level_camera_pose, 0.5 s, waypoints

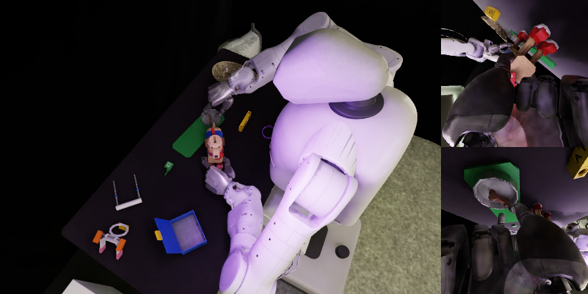R -33 985 747, -27 95 -14, 96 27 -2, 19, tips -45 -80 197, -43 -105 197, -26 -77 96, -5 -81 91, 14 -87 80. L -15 973 510, -4 49 87, -100 0 -5, 55, tips -48 64 200, -49 131 199, -22 72 103, -2 75 100, 16 82 87. Camera 1045, 0 86 51, 100 0 0
R492746437473595486596527498019t500500500i500500500m500500500r500500500l500500500 L496743377496549587400500495055t500500500i500500500m500500500r500500500l500500500

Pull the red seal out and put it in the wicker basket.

R493740438473595486596527497021i500501500 L496743377496549587400500495039
